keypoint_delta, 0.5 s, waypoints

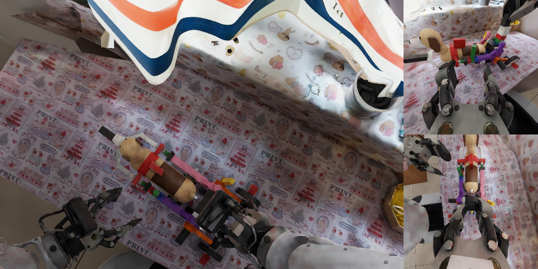R 28 864 53, -61 66 44, 59 0 81, 21. L -150 923 63, 82 18 54, 55 0 -83, 60. Camera 1030, 0 97 23, 100 0 0

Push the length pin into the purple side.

R490487506520508513495508478 L500500500502500496497500504
